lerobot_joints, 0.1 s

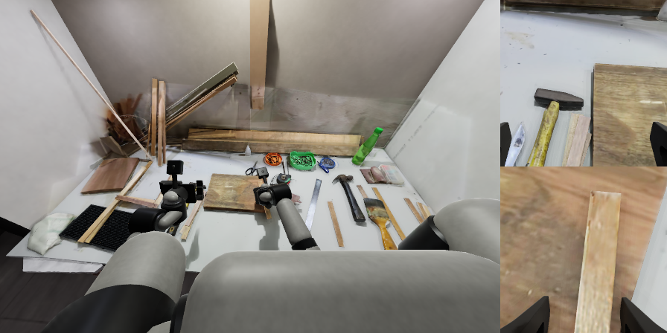R joints 18 -7 -24 -105 -12 59 5, 508 8 37, 57 15 -81, 26 -97 0, 43. L joints 40 40 26 -149 45 41 11, 448 285 191, 87 -1 -49, 0 -100 0, 89. Torso joints 708. Base. Camera 65 62 672, 70 0 -72, 0 -100 0
{"right_j1.pos": 17.7, "right_j2.pos": -6.9, "right_j3.pos": -23.9, "right_j4.pos": -105.1, "right_j5.pos": -12.3, "right_j6.pos": 59.0, "right_j7.pos": 4.9, "right_grip.pos": 48, "left_j1.pos": 39.8, "left_j2.pos": 40.2, "left_j3.pos": 26.0, "left_j4.pos": -148.7, "left_j5.pos": 44.6, "left_j6.pos": 40.9, "left_j7.pos": 10.6, "left_grip.pos": 99, "t1.pos": 707.6, "forward.pos": 0.0, "left.pos": 0.0, "turn_left.pos": 0.0}

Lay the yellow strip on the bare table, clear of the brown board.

{"right_j1.pos": 17.7, "right_j2.pos": -6.9, "right_j3.pos": -23.9, "right_j4.pos": -105.0, "right_j5.pos": -12.3, "right_j6.pos": 58.8, "right_j7.pos": 4.9, "right_grip.pos": 46, "left_j1.pos": 39.8, "left_j2.pos": 40.2, "left_j3.pos": 26.0, "left_j4.pos": -148.7, "left_j5.pos": 44.6, "left_j6.pos": 40.9, "left_j7.pos": 10.6, "left_grip.pos": 99, "t1.pos": 707.6, "forward.pos": -0.1, "left.pos": 0.2, "turn_left.pos": 0.0}
